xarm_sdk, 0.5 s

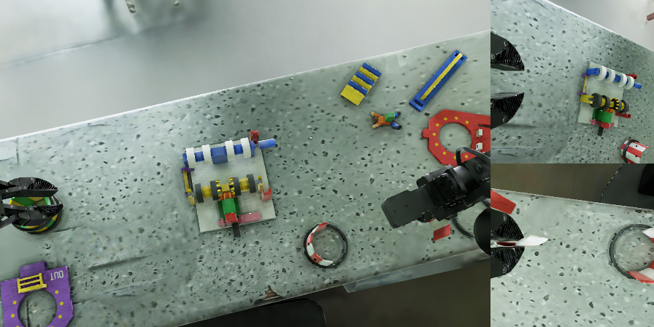R 286 -387 120, 0 -1 -100, 97 23 0, 6. L 401 301 212, 14 -56 -82, -97 -25 0, 26. Camera 148 -13 1018, 31 -5 -95, -17 -99 0
right.set_servo_cartesian([286.3, -387.5, 120.3, -179.9, 0.4, 103.3])
right.set_gripper_position(48)
left.set_servo_cartesian([400.6, 300.6, 211.6, 179.8, -35.0, -75.4])
left.set_gripper_position(213)

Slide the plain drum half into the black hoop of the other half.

right.set_servo_cartesian([284.2, -336.7, 116.4, -180.1, 0.4, 82.0])
right.set_gripper_position(0)
left.set_servo_cartesian([400.6, 300.6, 211.4, 179.8, -35.0, -75.4])
left.set_gripper_position(220)
